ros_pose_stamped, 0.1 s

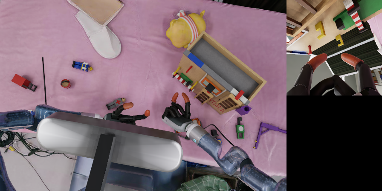R 440 -136 131, 94 26 25, 5 59 -80, 28, tips 28 103 115, 23 126 139, 4 69 73, -14 77 67, -32 79 67. L 337 0 260, 54 -58 62, -9 -77 -64, 60, tips -17 84 130, -3 136 152, 7 71 81, 25 77 72, 45 80 77. Camera 228 -36 1111, 18 4 -98, 20 -98 0
right_pose: {position: {x: 0.4403, y: -0.1358, z: 0.1313}, orientation: {x: -0.358, y: 0.500, z: -0.274, w: 0.740}}
right_gripper: {position: 0.0285}
right_thumb: {thumb_x: 0.0284, thumb_y: 0.1029, thumb_z: 0.1155}
right_index: {index_x: 0.0226, index_y: 0.1261, index_z: 0.1389}
right_middle: {middle_x: 0.0036, middle_y: 0.0689, middle_z: 0.0733}
right_ring: {ring_x: -0.0136, ring_y: 0.0774, ring_z: 0.0675}
right_little: {little_x: -0.0325, little_y: 0.0794, little_z: 0.0674}
left_pose: {position: {x: 0.3372, y: 0.0004, z: 0.2599}, orientation: {x: -0.278, y: 0.338, z: -0.898, w: 0.054}}
left_gripper: {position: 0.0597}
left_thumb: {thumb_x: -0.0165, thumb_y: 0.0837, thumb_z: 0.1296}
left_index: {index_x: -0.0034, index_y: 0.1358, index_z: 0.1517}
left_middle: {middle_x: 0.0070, middle_y: 0.0714, middle_z: 0.0807}
left_ring: {ring_x: 0.0247, ring_y: 0.0768, ring_z: 0.0716}
left_little: {little_x: 0.0451, little_y: 0.0797, little_z: 0.0771}

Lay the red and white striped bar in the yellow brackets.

right_pose: {position: {x: 0.4560, y: -0.1269, z: 0.1049}, orientation: {x: -0.443, y: 0.457, z: -0.296, w: 0.712}}
right_gripper: {position: 0.0294}
right_little: {little_x: -0.0325, little_y: 0.0794, little_z: 0.0673}
left_pose: {position: {x: 0.3370, y: 0.0002, z: 0.2601}, orientation: {x: -0.278, y: 0.338, z: -0.897, w: 0.054}}
left_gripper: {position: 0.0660}
left_thumb: {thumb_x: -0.0165, thumb_y: 0.0840, thumb_z: 0.1293}
left_index: {index_x: -0.0034, index_y: 0.1353, index_z: 0.1517}
left_ring: {ring_x: 0.0247, ring_y: 0.0768, ring_z: 0.0717}
